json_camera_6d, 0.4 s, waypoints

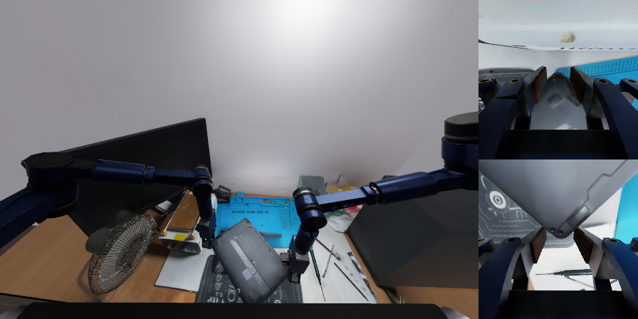R 195 426 592, 1 82 57, 17 -57 80, 41. L -125 360 680, -3 82 58, 17 -56 81, 35. Base. Camera 730, 1 -82 -57
{"right": {"position": [0.195, 0.426, 0.592], "rotation": [-0.985, -0.096, 0.147, 0.175, -0.567, 0.805], "gripper": 0.041}, "left": {"position": [-0.125, 0.360, 0.680], "rotation": [-0.985, -0.118, 0.124, 0.169, -0.564, 0.808], "gripper": 0.035}, "base": [0.000, 0.000, 0.000]}

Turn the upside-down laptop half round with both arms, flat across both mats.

{"right": {"position": [0.159, 0.461, 0.542], "rotation": [-0.831, -0.316, 0.458, 0.556, -0.474, 0.682], "gripper": 0.030}, "left": {"position": [-0.088, 0.326, 0.730], "rotation": [-0.832, -0.341, 0.438, 0.554, -0.473, 0.685], "gripper": 0.024}, "base": [0.000, 0.000, 0.000]}
